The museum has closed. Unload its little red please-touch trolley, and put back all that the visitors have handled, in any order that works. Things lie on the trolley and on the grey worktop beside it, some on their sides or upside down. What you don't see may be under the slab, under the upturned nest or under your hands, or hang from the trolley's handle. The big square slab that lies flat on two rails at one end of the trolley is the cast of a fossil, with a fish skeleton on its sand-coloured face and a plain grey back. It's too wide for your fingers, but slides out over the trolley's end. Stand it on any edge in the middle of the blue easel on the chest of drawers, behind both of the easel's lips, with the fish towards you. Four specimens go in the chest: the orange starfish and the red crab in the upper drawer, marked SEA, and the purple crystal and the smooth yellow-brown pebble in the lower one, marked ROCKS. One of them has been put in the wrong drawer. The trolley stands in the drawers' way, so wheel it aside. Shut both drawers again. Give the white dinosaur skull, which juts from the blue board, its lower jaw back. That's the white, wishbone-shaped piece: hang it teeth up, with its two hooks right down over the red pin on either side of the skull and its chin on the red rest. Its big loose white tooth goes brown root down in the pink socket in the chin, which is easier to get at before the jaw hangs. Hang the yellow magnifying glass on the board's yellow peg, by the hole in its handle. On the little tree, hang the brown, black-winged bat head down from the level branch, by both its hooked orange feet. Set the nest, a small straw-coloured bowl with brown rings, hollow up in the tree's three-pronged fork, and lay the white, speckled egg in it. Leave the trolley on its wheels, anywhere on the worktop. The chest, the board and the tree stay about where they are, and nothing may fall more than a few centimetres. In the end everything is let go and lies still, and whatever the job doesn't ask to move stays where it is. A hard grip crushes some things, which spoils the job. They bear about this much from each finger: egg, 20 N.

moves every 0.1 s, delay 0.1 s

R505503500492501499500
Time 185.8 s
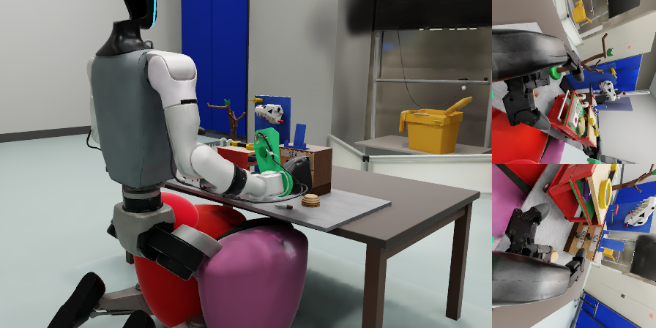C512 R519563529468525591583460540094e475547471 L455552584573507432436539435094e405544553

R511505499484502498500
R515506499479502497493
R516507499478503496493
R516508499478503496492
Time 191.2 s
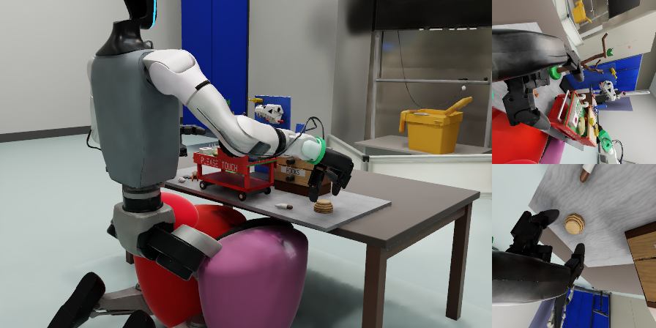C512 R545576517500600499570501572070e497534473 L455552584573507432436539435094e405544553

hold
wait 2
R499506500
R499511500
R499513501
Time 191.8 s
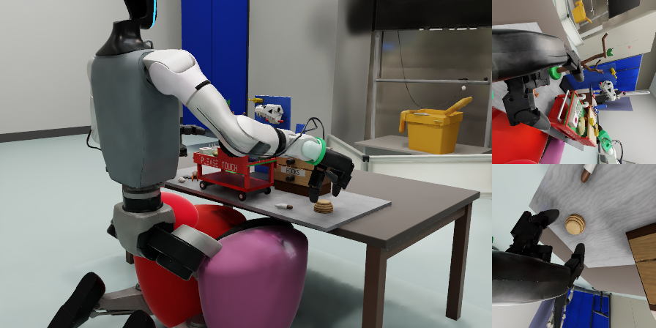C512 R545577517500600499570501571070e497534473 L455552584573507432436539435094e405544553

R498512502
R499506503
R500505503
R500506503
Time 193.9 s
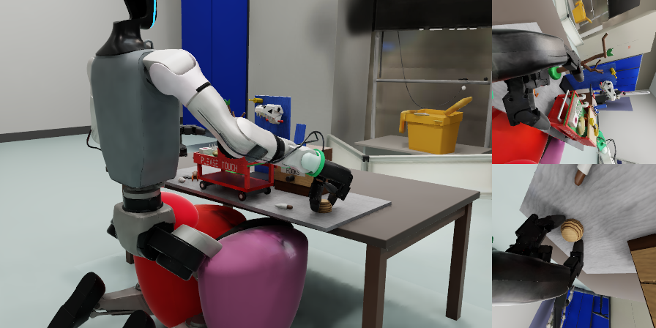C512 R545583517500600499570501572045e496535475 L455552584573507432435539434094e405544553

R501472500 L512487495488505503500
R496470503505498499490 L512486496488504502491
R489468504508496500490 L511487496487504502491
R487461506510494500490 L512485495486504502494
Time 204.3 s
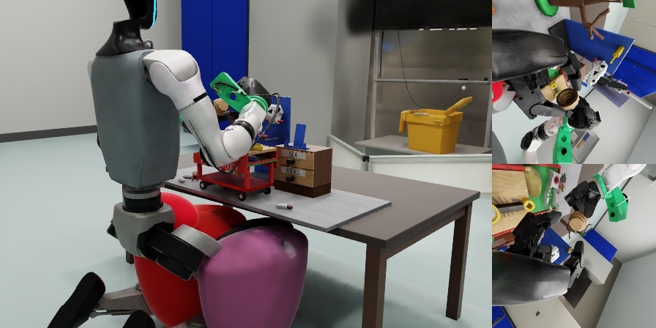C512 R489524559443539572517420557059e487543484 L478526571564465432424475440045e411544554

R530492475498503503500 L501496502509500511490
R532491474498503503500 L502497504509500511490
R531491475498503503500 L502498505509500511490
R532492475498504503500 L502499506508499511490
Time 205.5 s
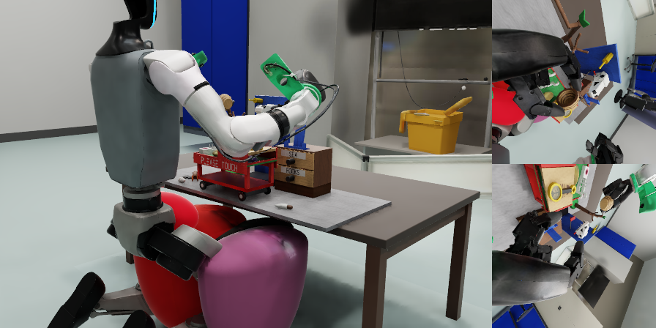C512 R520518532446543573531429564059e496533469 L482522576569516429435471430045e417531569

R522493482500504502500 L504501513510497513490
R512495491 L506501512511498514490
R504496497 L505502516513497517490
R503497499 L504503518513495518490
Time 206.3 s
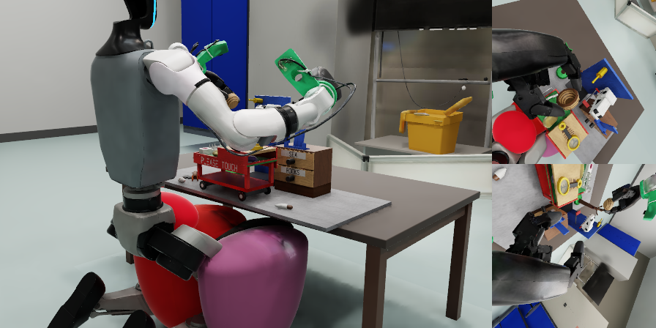C512 R527517527448542575535431563059e498531469 L488522584559559445449475418045e424513577

L505504517512495517490
L503504520513494517490
L502504522514493517490
L502503522514493517490
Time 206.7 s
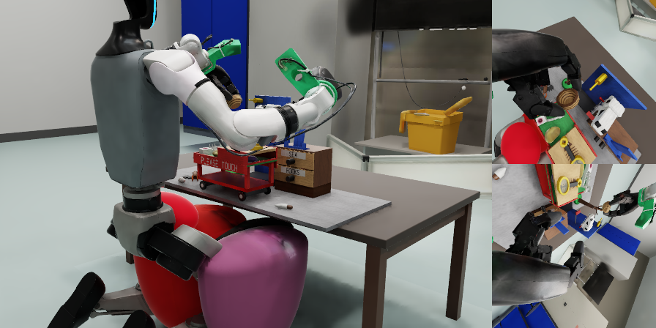C512 R527516527448542575535430563059e498531469 L490523587546577457455479413045e430503578

L501503522514493517490
L501502523515493517490
L500501524515492517490
L500501524515492517490e525479482
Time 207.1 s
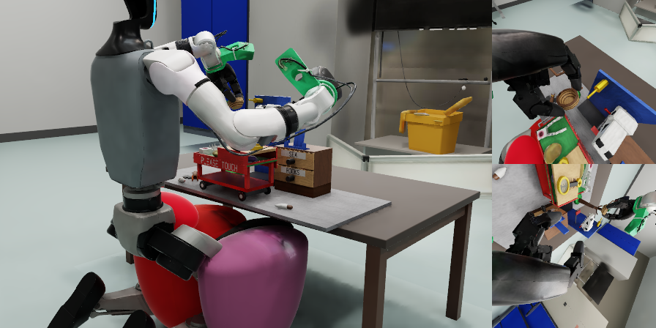C512 R527516527449542575535430563059e498530469 L492525591533589470461483409045e437496575

L497499520511493511490
L496500519510494510490
L496499517509494509490
L499496517511495510490
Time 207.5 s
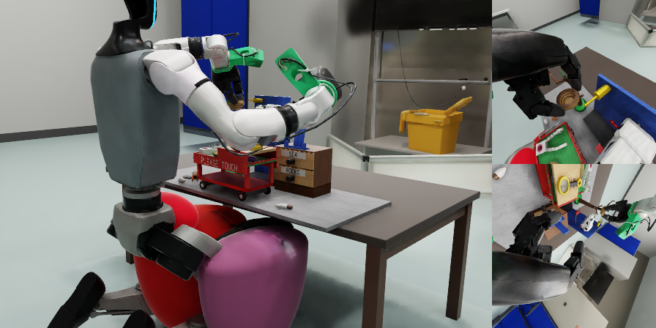C512 R527516527449542575535430563059e498530469 L493527596517597483467490406045e445492570

L496494520511494509490
L495495520511494509490
L492494521512493509490
L494492519512495507490
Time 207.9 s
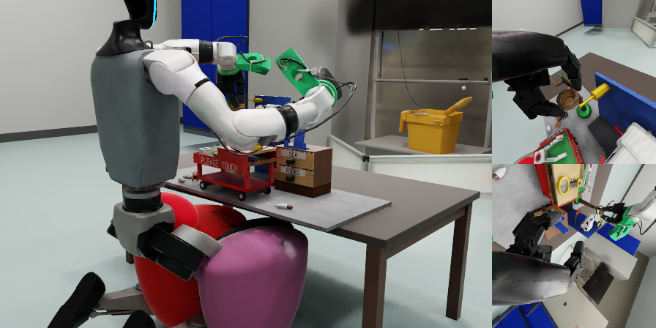C512 R527516527449542575535430563059e498530469 L494529598506599490470493405045e450492564

L494489517510496504490
L494488514507496501490
L495490511505496500490
L496490509505497499490
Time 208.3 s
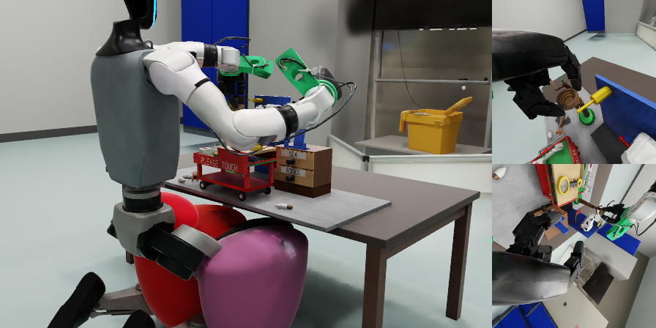C512 R527516527449542575535430563059e498530469 L494529600500600497472497404045e454494561

L496490510505497499490
L495490509504497499490
L498492506503498500490
L499494504
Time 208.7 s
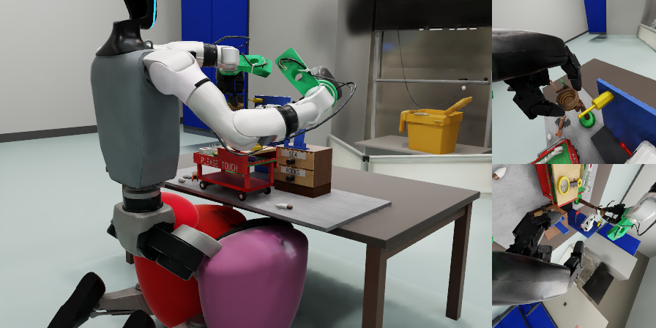C512 R527516527449542575535430563059e498530469 L493528601500600499473499404045e453493561

L499497503
L499498502
hold
hold
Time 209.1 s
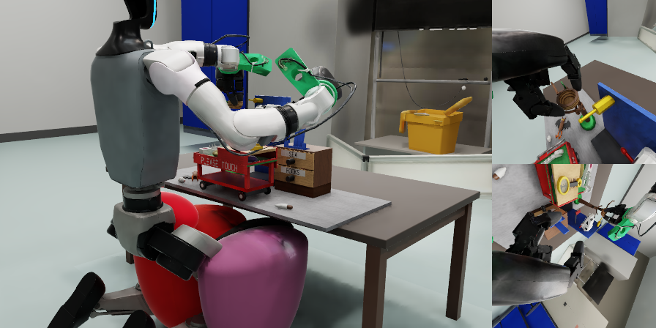C512 R527516527449542575535430563059e498530469 L493527602500600500474500403045e453493561

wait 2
L501505500504500496490
L501509499506500493490
L502511495504501492490
L506511491501502495490
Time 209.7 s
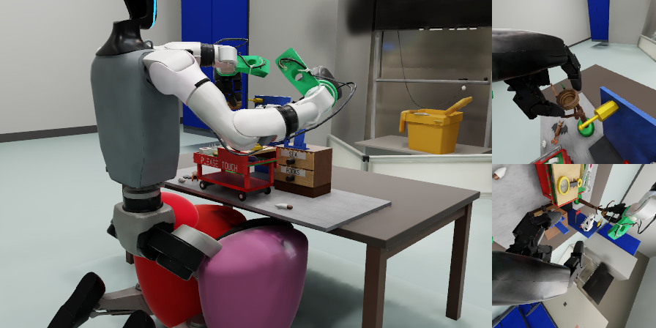C512 R527516527449542575535430563059e498530469 L492529604504600507476508403045e451494564

L505509494499502497490
L503507495
L503509496
L502510496
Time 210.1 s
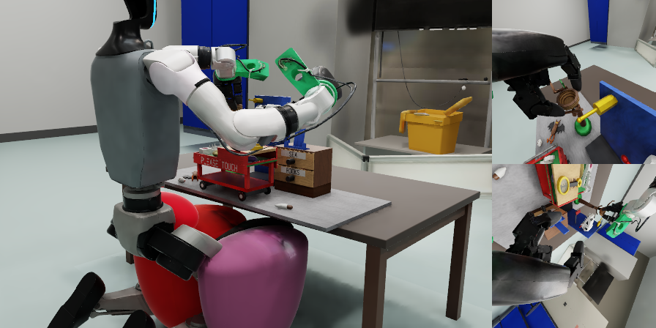C512 R527516527449542575535430563059e498530469 L492531603507599509475511404045e450496566

L502509496
L502506496
L502504496
L502504496
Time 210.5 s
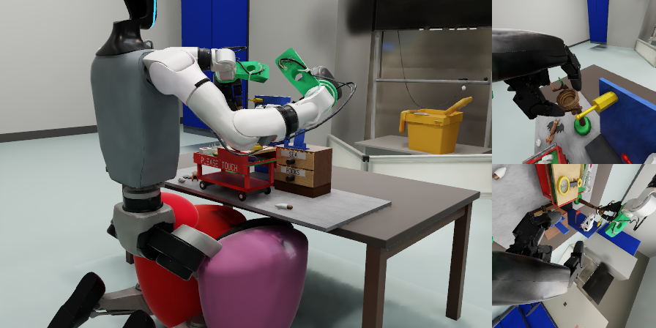C512 R527516527449542575535430563059e498530469 L492532603507599509475511404045e449496566

L502504496
L502504496
L502503497
L501502498
L501501499
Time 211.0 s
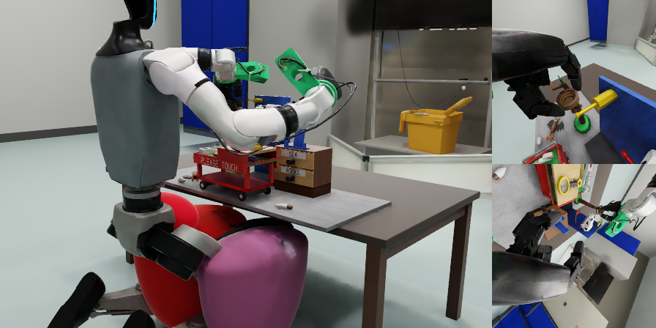C512 R527516527449542575535430563059e498530469 L493533603508599508475509404045e449497566

hold
hold
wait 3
L500499500501499500514
L500499500501500500507
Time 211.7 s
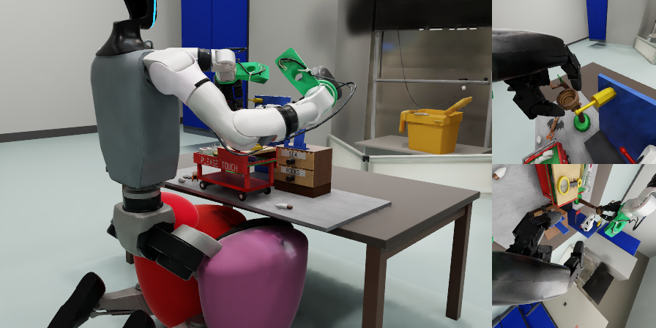C512 R527516527449542575535430563059e498530469 L493533602508599507474509404045e449497566

L500499500501500500520
L500499500500500500517
L500499500500500500514
L500499500500500500510
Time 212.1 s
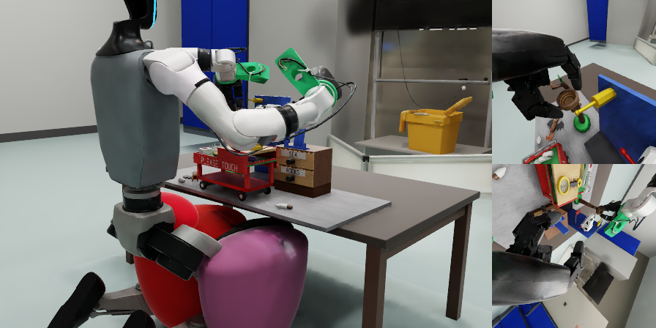C512 R527516527449542575535430563059e498530469 L493533602508599508474509404052e450497566

L502489501500500500507
L504478502500500500506
L506470504501500500506
L504471506501499501505
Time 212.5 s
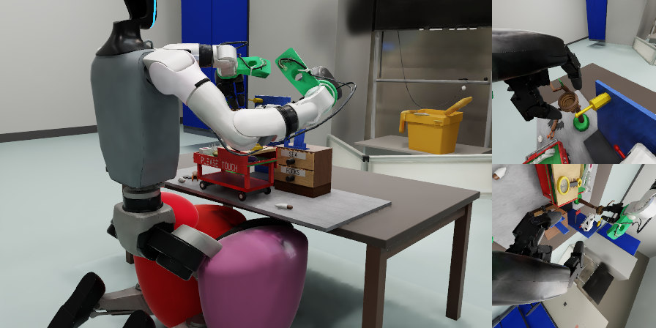C512 R527516527449542575535430563059e498530469 L494529602509599506474508404055e450494565

L502482505501499501505
L498491507502499501505
L496497506502499501505
L498498504502499501505
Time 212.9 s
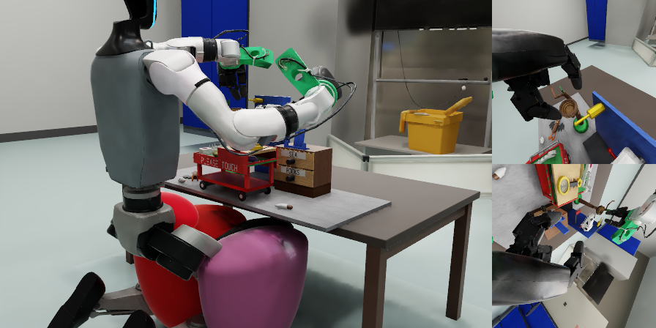C512 R527516527449542575535430563059e498530469 L496523602509599506474508404056e454491561

L498498503502499501505
L498498504502499501505
L498499503501500500505
L499499502501500500505
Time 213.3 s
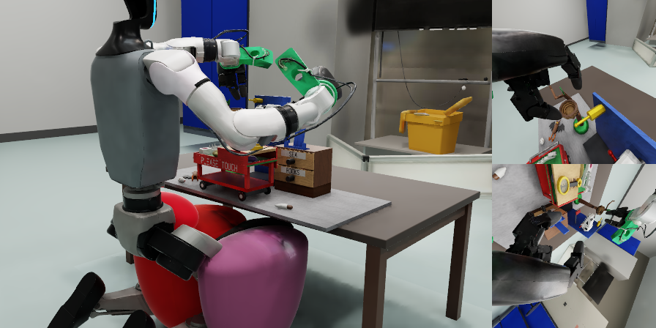C512 R527516527449542575535430563059e498530469 L495522603508599507474509404056e454491561

hold
L501501498
hold
hold
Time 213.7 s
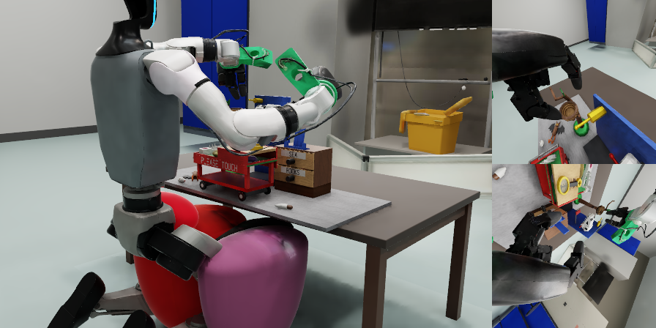C512 R527516527449542575535430563059e498530469 L495522604508599508474510404056e453491562

L492500492500507501500
L484501485501515502500
L482503476501521502496
L491506466501525502500
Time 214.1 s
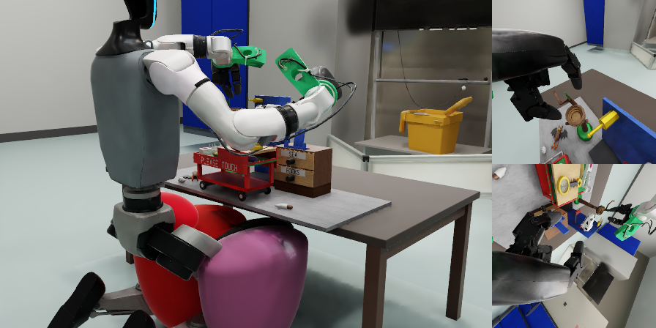C512 R527516527449542575535430563059e498530469 L490522604507599509468511406057e445489568

L494505467501525499500
L494506469501525497500
L494509471501525495494
L495511472501525494495
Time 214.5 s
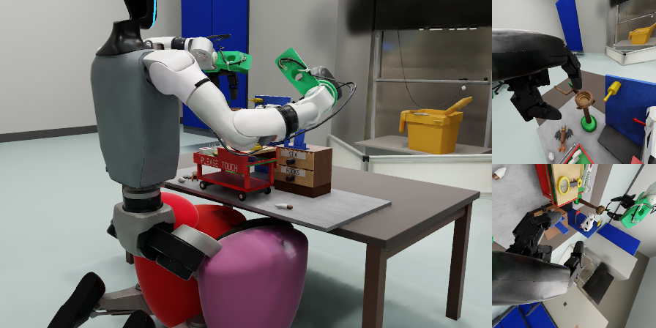C512 R527516527449542575535430563059e498530469 L484525595508599510443513419056e433490576

L496515473501526494493e470503507
L493517476501525494494e469502505
L489528479500525496492
L488534481500525497494
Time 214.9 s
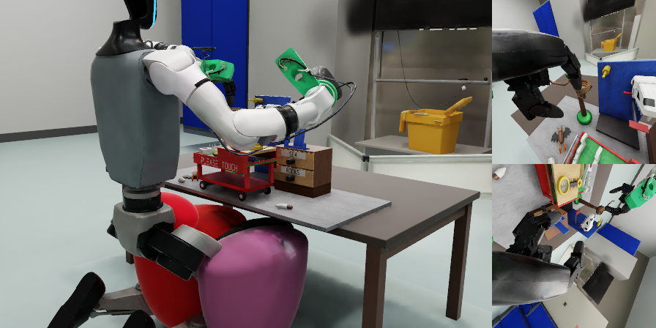C512 R527516527449542575535430563059e498530469 L479531589515599509425517437050e421492579

L488534487501524498493
L489533490501522499495
L491528492500518500500
L489529496499516501494
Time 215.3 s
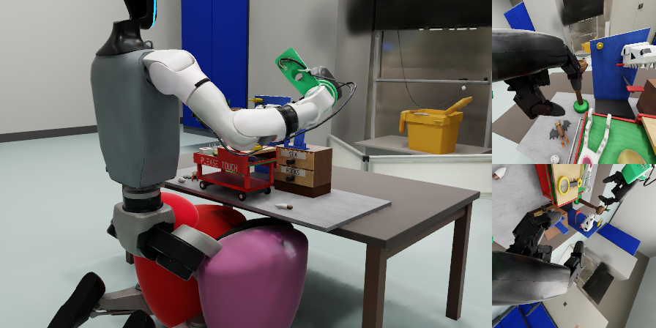C512 R527516527449542575535430563059e498530469 L473544586516598506411517457043e412496579

L487530501499515503495
L485533503499515504500
L485533506499514505495
L484533509499513506500
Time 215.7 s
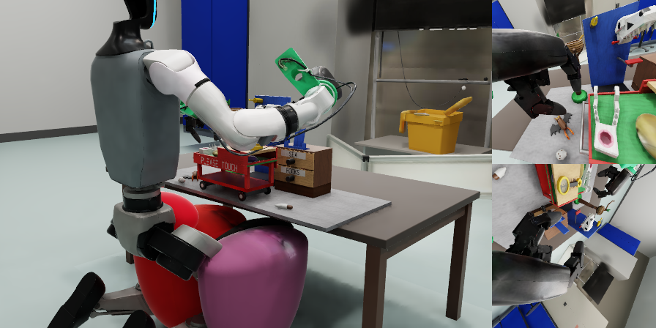C512 R527516527449542575535430563059e498530469 L467556587512599503405513473039e409499579

L485531510499511506500
L490522506499508504500
L492517507499505502500
L493514509498504501500
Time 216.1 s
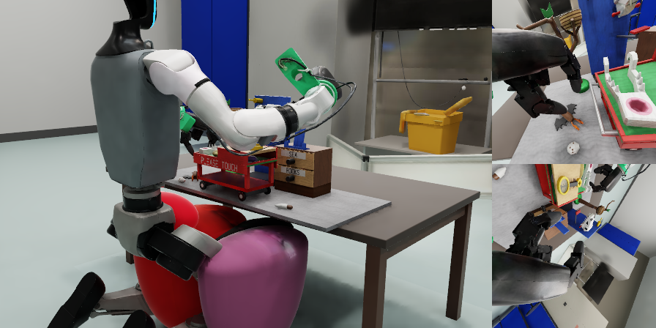C512 R527516527449542575535430563059e498530469 L462565591505600502401506484036e409503579

L494513509498503501500
L495510508498502501500
L496509505499502501500
L497508504
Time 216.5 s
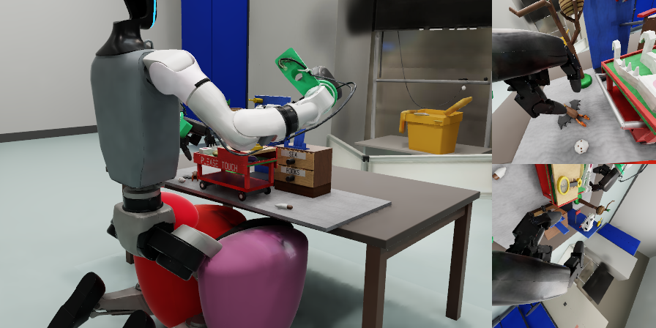C512 R527516527449542575535430563059e498530469 L459570594503600501401503488036e411505579

L497507503
L498506503498500500500
L498505503
L498505503498501500500
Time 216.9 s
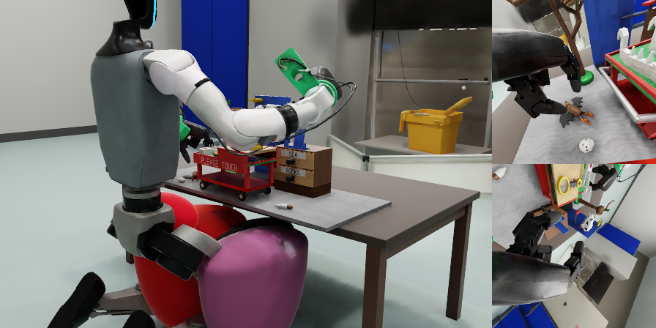C512 R527516527449542575535430563059e498530469 L458572596501600502401502490036e411507579

L498504501
L499502499
L500501498
L501501498
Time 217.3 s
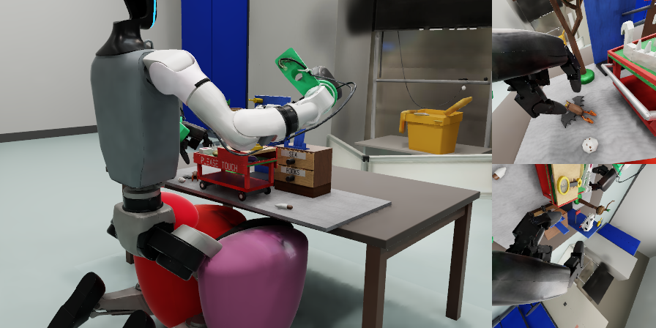C512 R527516527449542575535430563059e498530469 L457573597501600502400501491036e412507579

L501501498
L501501498
hold
L502499499
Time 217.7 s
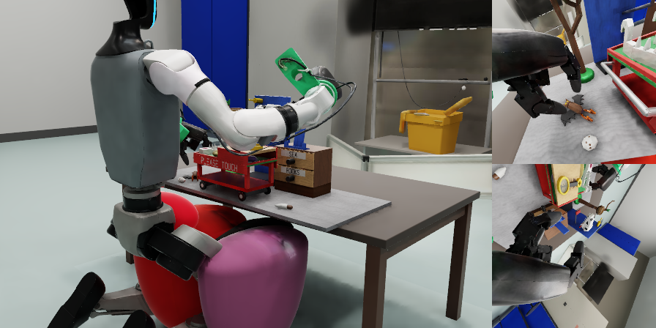C512 R527516527449542575535430563059e498530469 L457574597500600501400500491036e412508579

hold
hold
hold
L499508500498500499500
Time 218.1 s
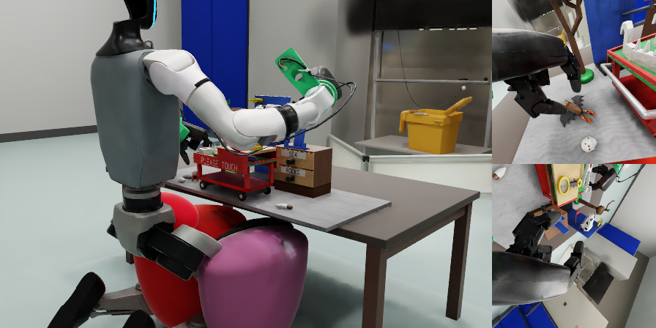C512 R527516527449542575535430563059e498530469 L457573597501600501400501491036e412508579

L499515501
L500516502498500498500
L500512504
L499510504
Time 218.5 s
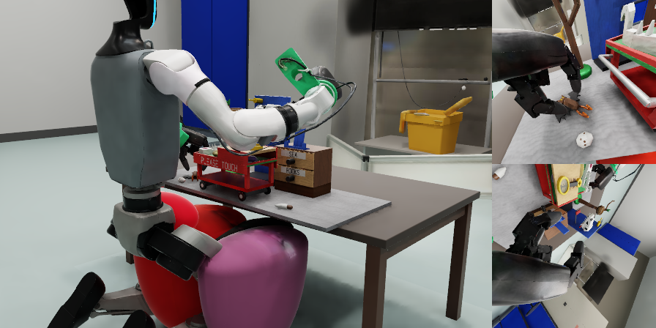C512 R527516527449542575535430563059e498530469 L457578596502600497400502491036e414512578

L499508503
L499508503
L500507502
L500507502
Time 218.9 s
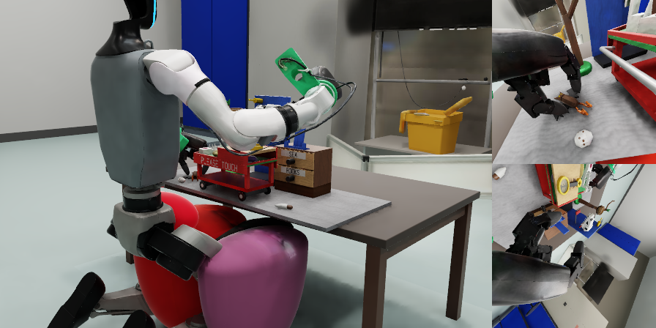C512 R527516527449542575535430563059e498530469 L457582596503600497400502491036e415515578

L499504502
L499502503
L499500502
L499500502
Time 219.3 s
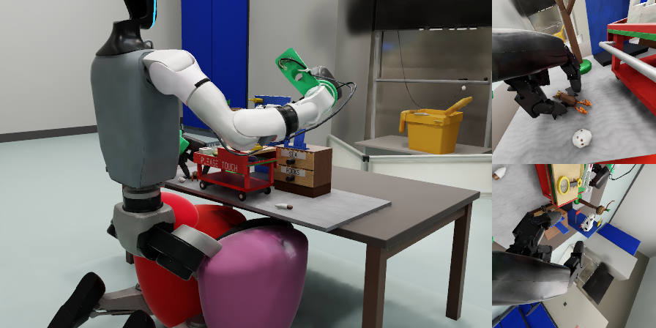C512 R527516527449542575535430563059e498530469 L457583596503600497400503491036e416516577

L499501502500500500481
L499501502500500500481
L499501501500500500471
L499501500500500500480
